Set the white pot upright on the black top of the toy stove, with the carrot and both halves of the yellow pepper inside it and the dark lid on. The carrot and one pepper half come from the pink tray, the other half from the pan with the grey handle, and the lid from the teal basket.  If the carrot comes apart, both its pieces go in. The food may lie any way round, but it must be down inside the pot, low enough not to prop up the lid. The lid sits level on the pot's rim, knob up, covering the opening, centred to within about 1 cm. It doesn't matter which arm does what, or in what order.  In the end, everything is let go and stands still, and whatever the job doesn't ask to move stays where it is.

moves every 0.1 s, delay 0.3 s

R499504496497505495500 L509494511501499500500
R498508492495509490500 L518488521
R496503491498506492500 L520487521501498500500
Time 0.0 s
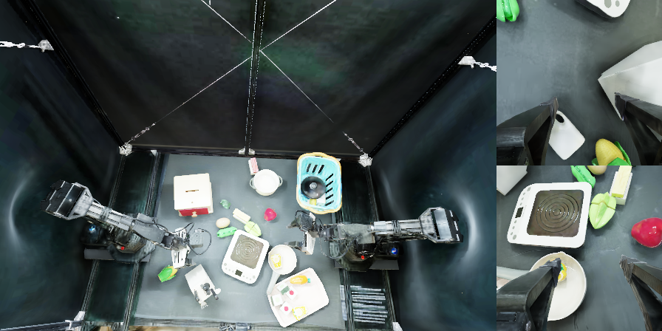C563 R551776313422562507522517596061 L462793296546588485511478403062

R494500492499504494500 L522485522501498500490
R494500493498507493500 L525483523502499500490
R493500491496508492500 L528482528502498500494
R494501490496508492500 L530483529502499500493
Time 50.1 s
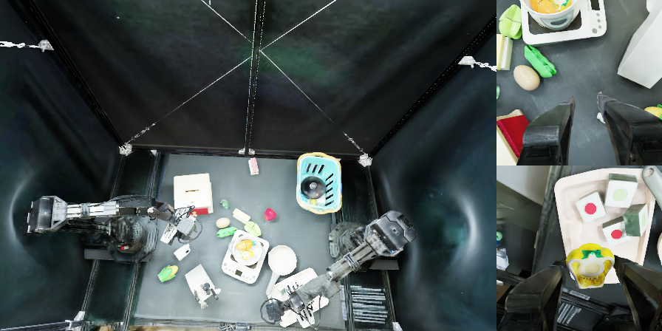C563 R559779252508599488467514593045 L464771311555579474456501410024

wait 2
R490498510502500501490
R479497522504501502490
R480498522504502501490
R478499525505502500490
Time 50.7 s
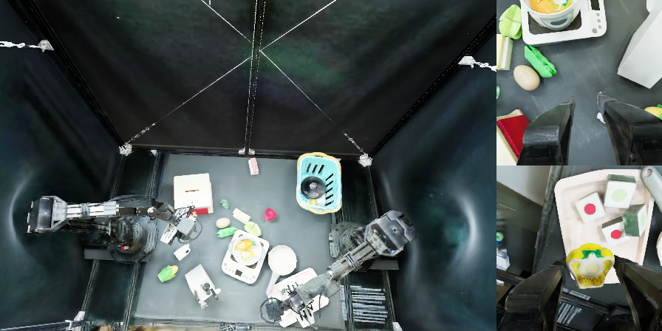C563 R558778252507599487467514593045 L464771311555579474456501410024

R477501526505501500490
R474500529505502500490
R472501532506503500490
R471500531506502501490
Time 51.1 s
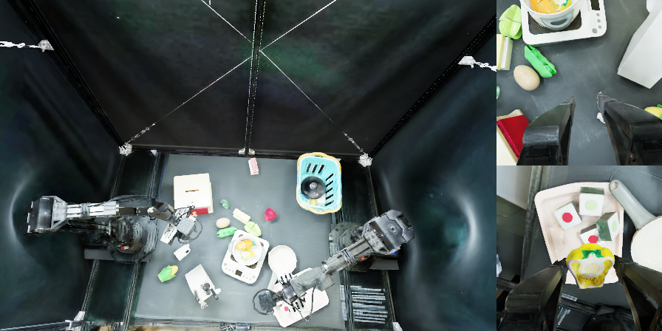C563 R551776260504599491468510594045 L464771311555579474456501410024

R472500530506501501490
R473500530506502501490
R473500531506502500490
R473500530506502500490
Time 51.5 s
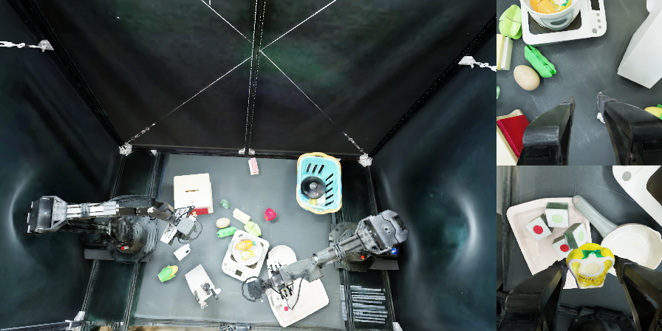C563 R541774271502600496470504595045 L464771311555579474456501410024

R472500531506502500490
R472500531506502501490
R473500531505502501490
R473503531506502500490
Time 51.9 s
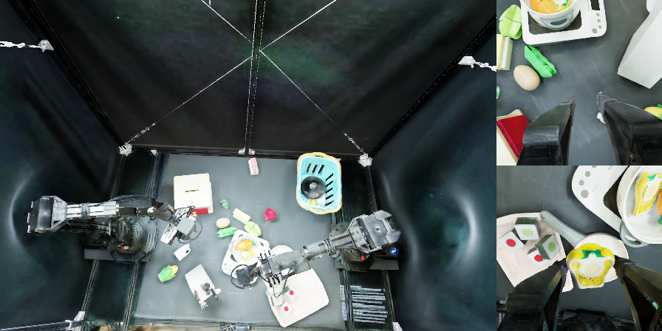C563 R532773281501600502472498596045 L464771311555579474456501410024

R472506532506503500490
R480507523505502500490
R488516516
R494525509
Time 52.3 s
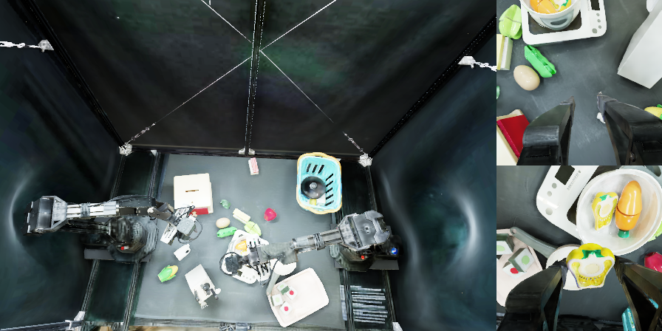C563 R522772292499600508474492596045 L464771311555579474456501410024

R496521505
R501524504
R503526504
R503527504
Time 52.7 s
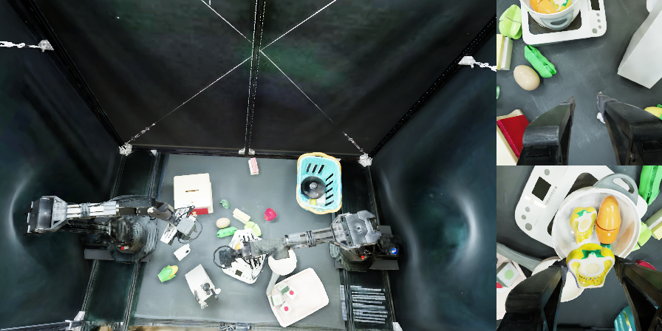C563 R517776297497599511475489596045 L464771311555579474456501410024

R503520503
R503517503
R504517503
R504518503
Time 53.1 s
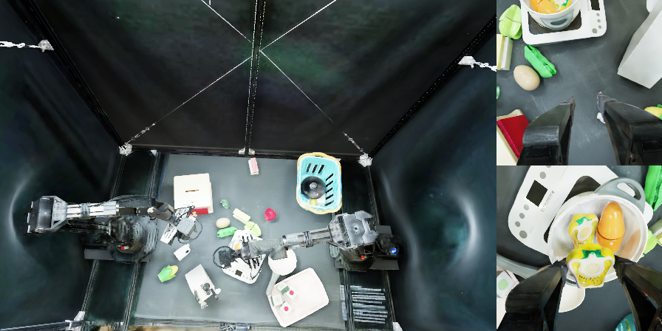C563 R516782298497599511475489596045 L464771311555579474456501410024

R503517504
R504516504
R504516503
R504515503
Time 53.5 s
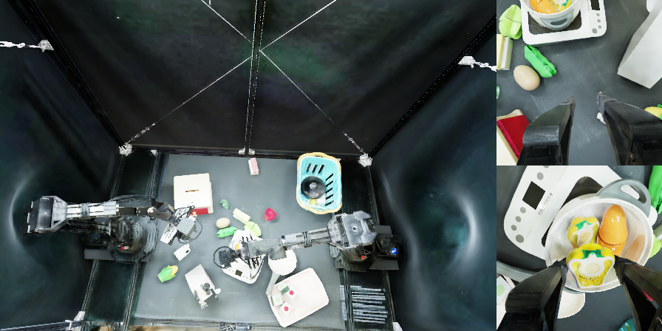C563 R516785298497599511475489596045 L464771311555579474456501410024

R504513502501500498514
R505510502501500498506
R505509502
R504508502
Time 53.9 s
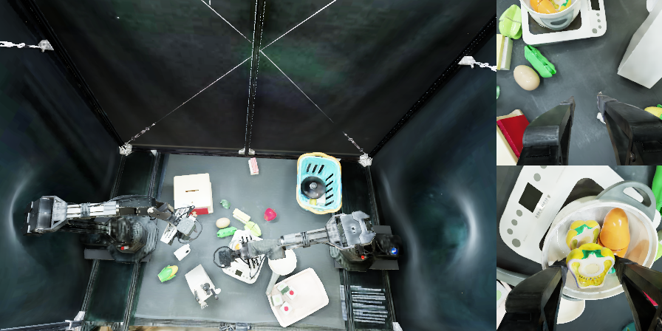C563 R516787299497599511475489596045 L464771311555579474456501410024

R504507502
R504507502
R504506502
R502504501
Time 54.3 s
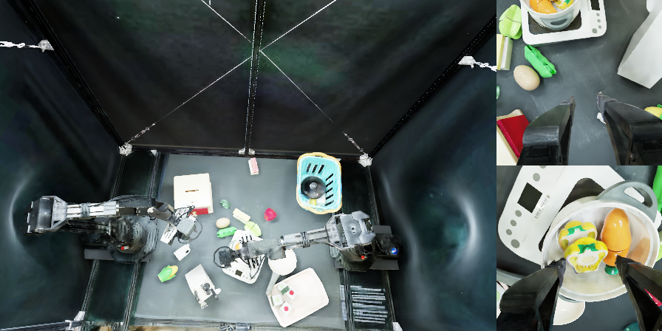C563 R516788299497599511475489596051 L464771311555579474456501410024

R501503500
R501502499
hold
hold
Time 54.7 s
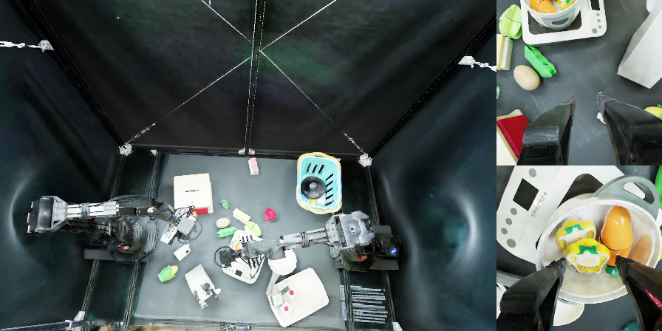C563 R517790300499599512475488596051 L464771311555579474456501410024

hold
R501484498
R501468497
R509454505499503501500
R515445513498505503500
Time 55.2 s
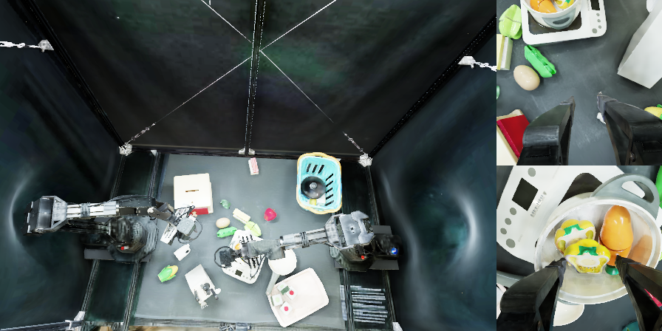C563 R517790300499599512475488596051 L464771311555579474456501410024

R521454522498507504495
R525470530498508503495
R527481531498508502500
R527484530498507502500
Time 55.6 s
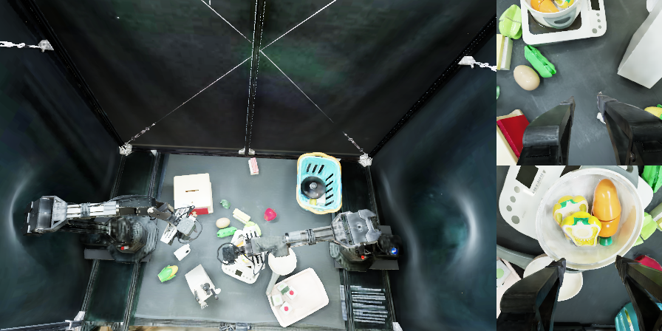C563 R522778302502599511478489597050 L464771311555579474456501410024

R527486529498507502500
R527487529498507502500
R528489529498507502495
R528491530499507502495
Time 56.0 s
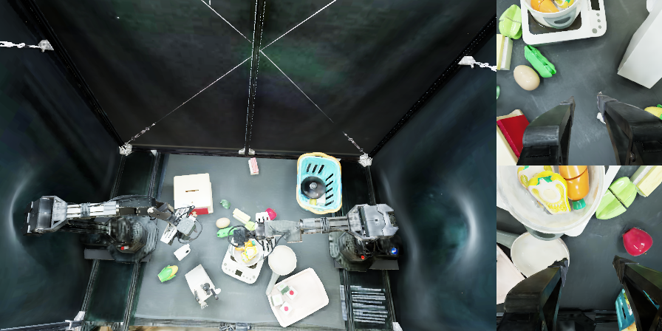C563 R531773312502600509488491599047 L464771311555579474456501410024

R527492530499507502500
R527493530498507501500
R528494530498507501500
R528496529498507501500
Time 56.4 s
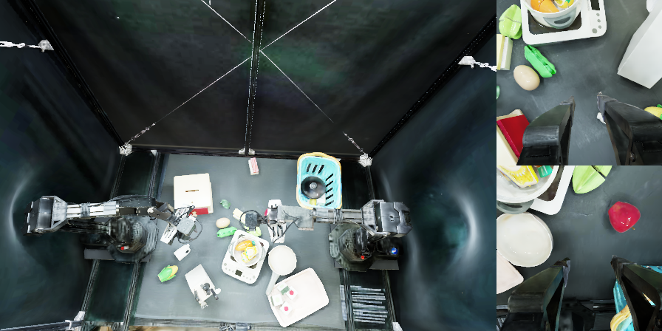C563 R541770322502600508498492600043 L464771311555579474456501410024

R528497529499507501500
R528498529499507501500
R527498529498507501500
R527499529498508501500
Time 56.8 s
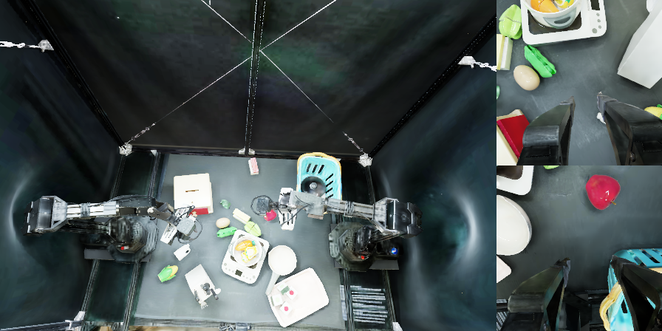C563 R552769333502600505507494600042 L464771311555579474456501410024

R528499530498508501500
R528499529499507501500
R528499529499507501500
R528499529498507501500
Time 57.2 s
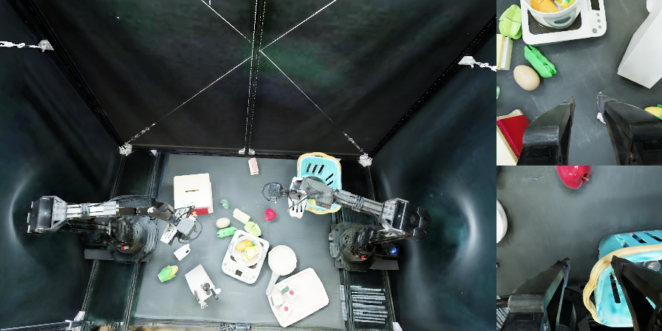C563 R562768343502600503517496599042 L464771311555579474456501410024

R527500529498507500500
R528499529498508500500
R526500527498507500500
R524500524498506501500
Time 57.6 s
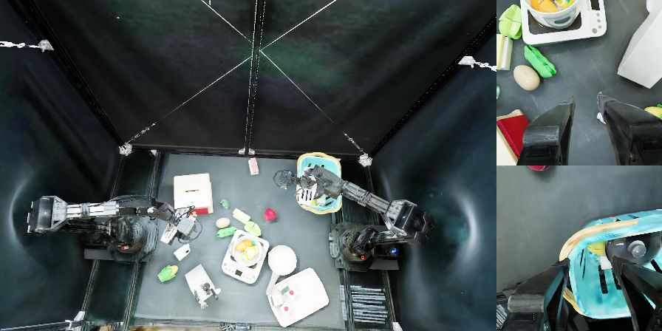C563 R572768354502600502525498597042 L464771311555579474456501410024

R518500519499504501500
R514500515499504500500
R511501513499503500500
R508500512
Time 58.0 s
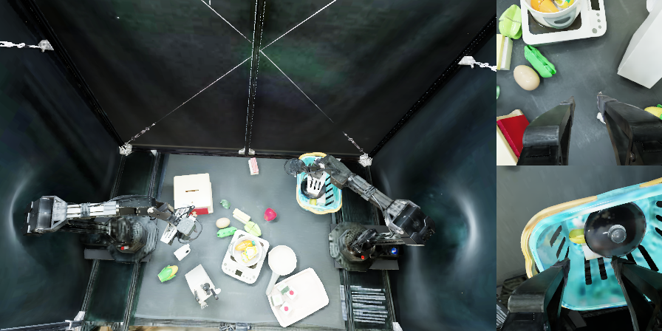C563 R581768363501600500534500594042 L464771311555579474456501410024

R507500512499502501500
R504499510
R504498510
R503498510500501501500
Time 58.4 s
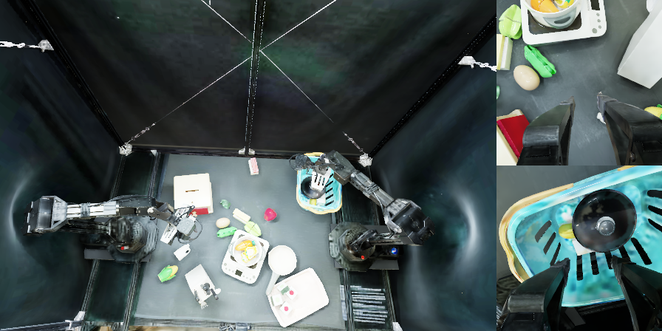C563 R586769366502600499538500593042 L464771311555579474456501410024

R503498509
R502498509500501500500
R500498507
R498498506
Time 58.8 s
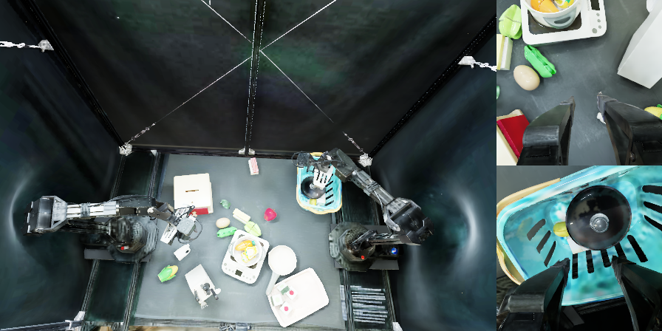C563 R588769368501600499539501592042 L464771311555579474456501410024

R498498505
R499498504
R499498504
R499498504
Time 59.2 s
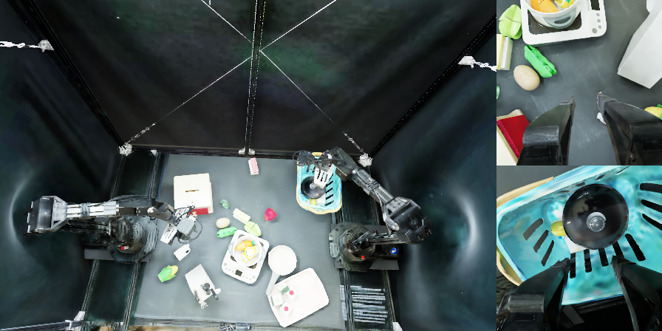C563 R589769369502600498540501592042 L464771311555579474456501410024

R499499503
R499499502
hold
hold
hold
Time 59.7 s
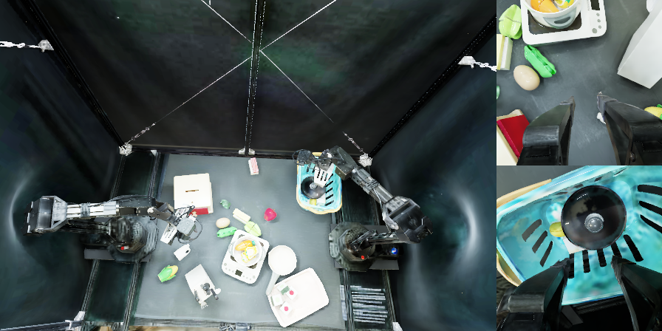C563 R589769370501600498540501592042 L464771311555579474456501410024

R498505505499500494500
R498511511499500488500
R499523508499500490500
R499531504500499495500
R502538500
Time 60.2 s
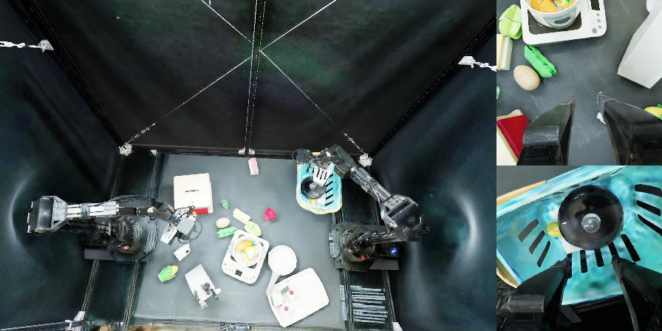C563 R589770372505600498540500591042 L464771311555579474456501410024

R505542497
R506540496
R506537496
R506528495
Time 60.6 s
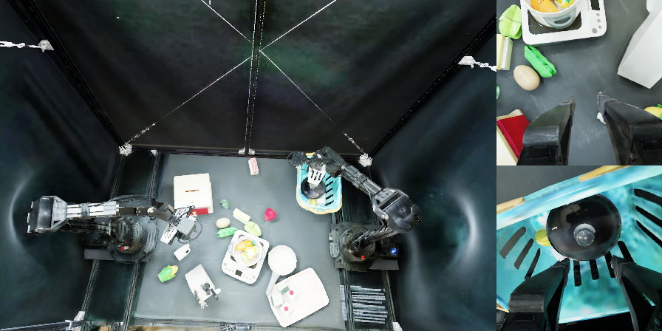C563 R589780374511599498540498592042 L464771311555579474456501410024

R506522496
R505514496
R505510496
R505507495
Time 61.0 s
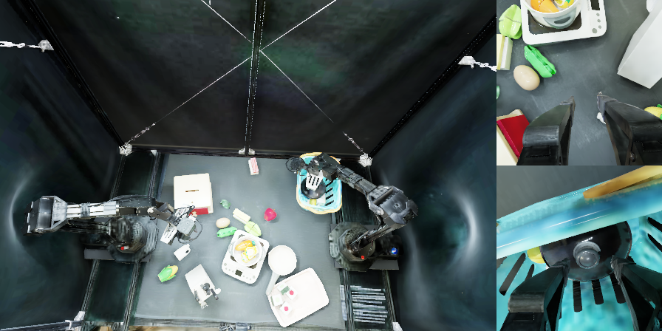C563 R589790374511599498539497592042 L464771311555579474456501410024

R505505495
R504504495
R504504496
R502502497500501499493
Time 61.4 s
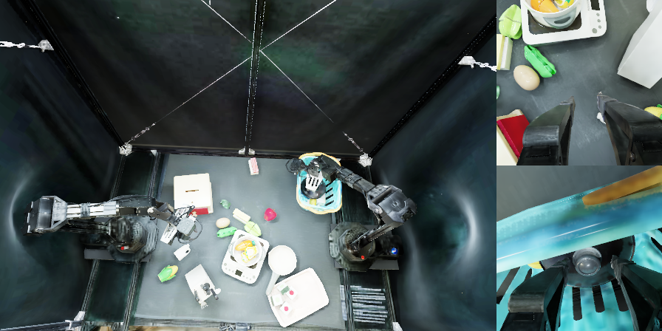C563 R590793374511599498539497592042 L464771311555579474456501410024

R501502497500500499493
R501500499500500500486
R500500499500500500486
R500501499500500500486
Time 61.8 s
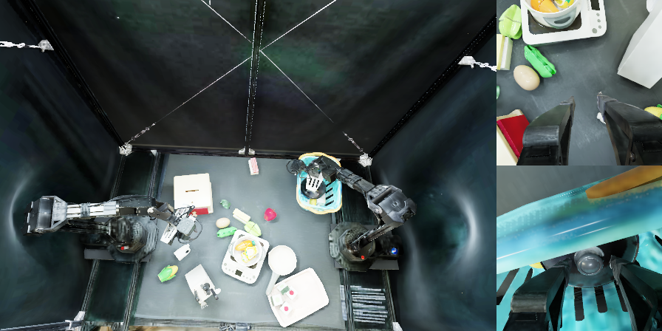C563 R591794373512599498540498592038 L464771311555579474456501410024

R500500499500499500486
R500501499500500500486
R500500500500500500493
R500500500500500500493
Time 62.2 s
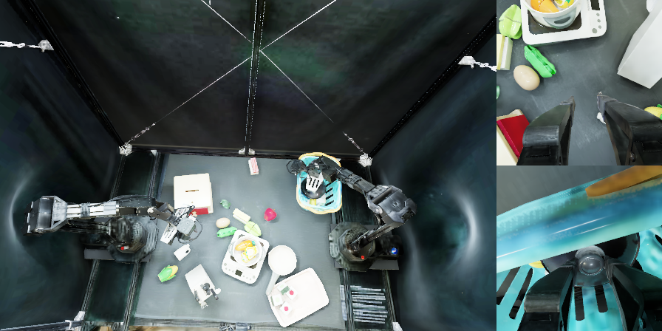C563 R591794373512599498540497591025 L464771311555579474456501410024

R500483500500500500493
R500464500
R497445500
R492433500
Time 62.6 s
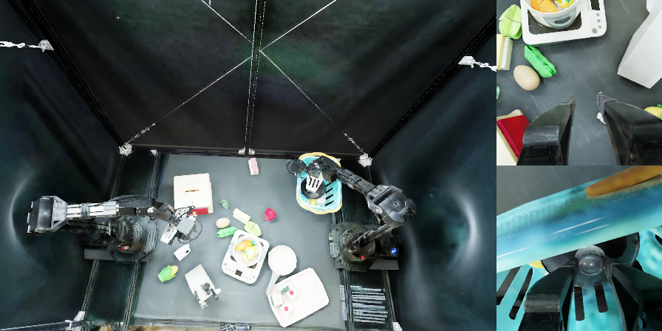C563 R591793373512599497540498591025 L464771311555579474456501410024

R487436495
R482442489
R485463492
R490480497
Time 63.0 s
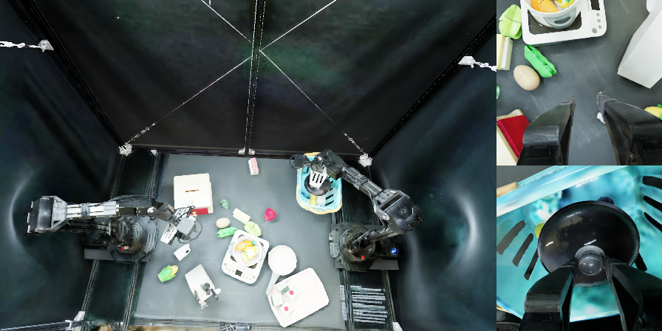C563 R591778372514599496541498591025 L464771311555579474456501410024

R495489502
R496491503
R496491503
R496491503
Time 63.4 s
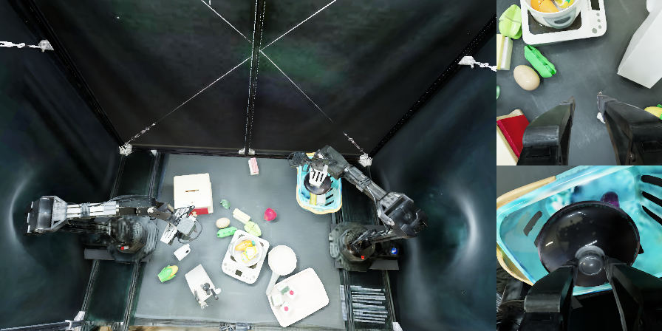C563 R588768369514599496540498592025 L464771311555579474456501410024

R497494502
R498496501
R499498501
hold
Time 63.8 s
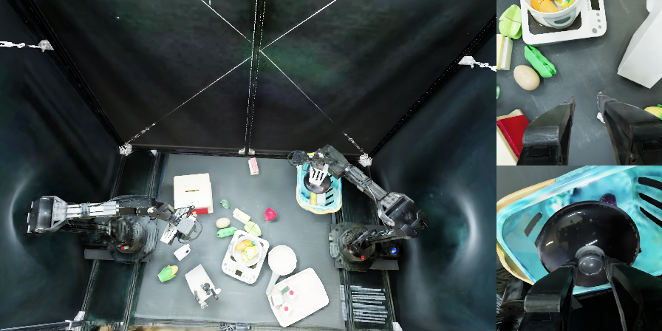C563 R587766369513599497540498592025 L464771311555579474456501410024

hold
hold
hold
R489500489
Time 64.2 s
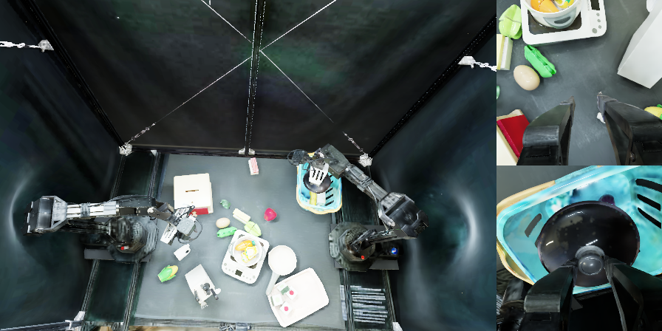C563 R587766370512599498540497592025 L464771311555579474456501410024

R478500479500499501490
R479501479
R478501477
R477502474499500501490
R473502470
R471502468
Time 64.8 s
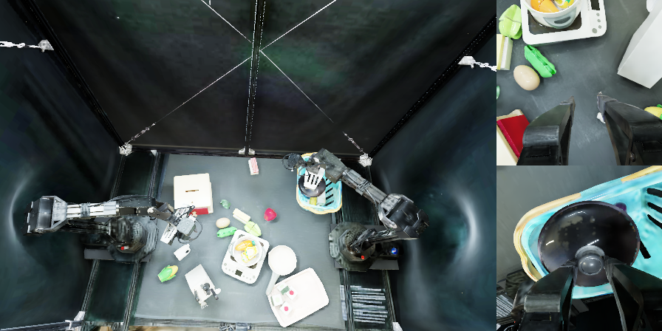C563 R580765365511599498540497592025 L464771311555579474456501410024

R472502469500499501490
R471502471
R471502471500499502490
R470504471
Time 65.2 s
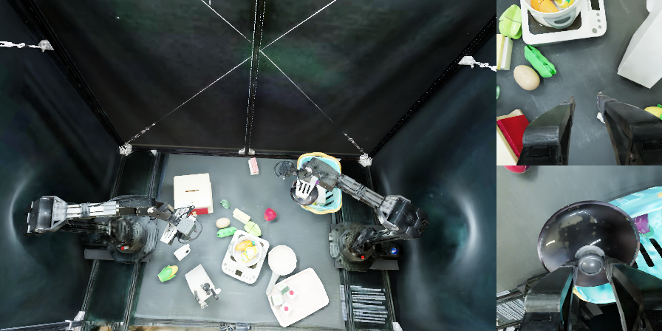C563 R571765355509600498541498591025 L464771311555579474456501410024

R470505472
R469506472499499501490
R469506471
R470506472500499501490
